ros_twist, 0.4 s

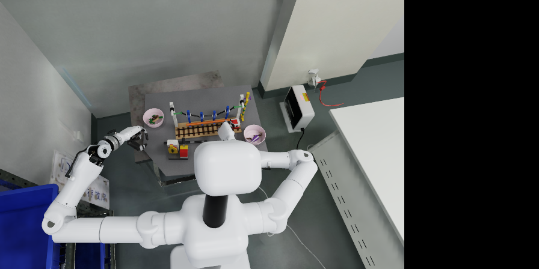R 478 -152 56, 36 -22 -90, 77 62 15, 91, tips -40 97 193, -38 201 200, -50 121 152, -70 125 143, -91 131 136. L 398 257 203, -10 -64 -76, 99 -15 0, 19, tips 22 101 201, 22 157 213, 33 118 159, 55 122 155, 77 127 151. Camera -101 28 1124, 48 -3 -88, -11 -99 -2

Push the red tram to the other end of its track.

right_twist: {linear: {x: -0.048, y: -0.096, z: 0.108}, angular: {x: 0.29, y: -0.06, z: 0.00}}
right_gripper: {position: 0.095}
right_thumb: {thumb_x: 0.000, thumb_y: 0.000, thumb_z: 0.000}
right_index: {index_x: 0.000, index_y: 0.000, index_z: 0.000}
right_middle: {middle_x: 0.000, middle_y: 0.000, middle_z: 0.000}
right_ring: {ring_x: 0.000, ring_y: 0.000, ring_z: 0.000}
right_little: {little_x: 0.000, little_y: 0.000, little_z: 0.000}
left_twist: {linear: {x: 0.000, y: 0.000, z: 0.000}, angular: {x: 0.00, y: 0.00, z: 0.00}}
left_gripper: {position: 0.025}
left_thumb: {thumb_x: 0.000, thumb_y: 0.000, thumb_z: 0.000}
left_index: {index_x: 0.000, index_y: 0.000, index_z: 0.000}
left_middle: {middle_x: 0.000, middle_y: 0.000, middle_z: 0.000}
left_ring: {ring_x: 0.000, ring_y: 0.000, ring_z: 0.000}
left_little: {little_x: 0.000, little_y: 0.000, little_z: 0.000}
